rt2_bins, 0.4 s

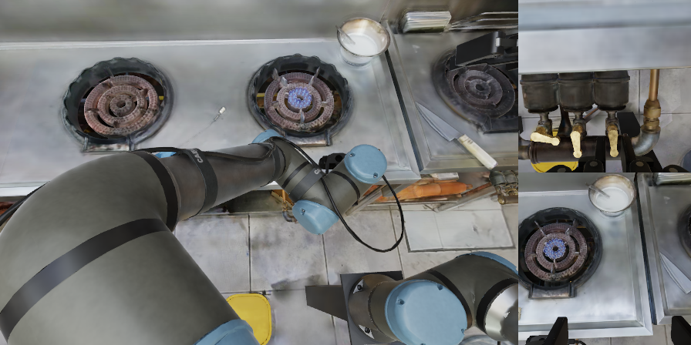R 376 -377 430, 49 -2 -87, -3 -100 0, 88. L 261 -219 -6, 0 0 -100, -4 -100 0, 16. Camera 70 -1 766, 37 -4 -93, -5 -100 2

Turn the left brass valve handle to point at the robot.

0 128 128 128 128 128 128 0 128 132 130 128 128 172 209
